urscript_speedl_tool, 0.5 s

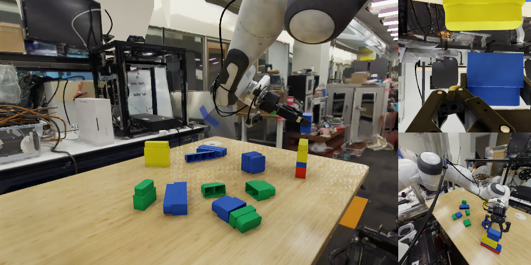R 362 131 752, 80 44 -41, 46 -1 89, 63. Camera 316, 0 21 98, 100 1 0

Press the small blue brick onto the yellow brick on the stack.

speedl(in_tool([0.025, 0.002, 0.016, 0.01, -0.02, 0.01]), a=5)
rq_move(187)
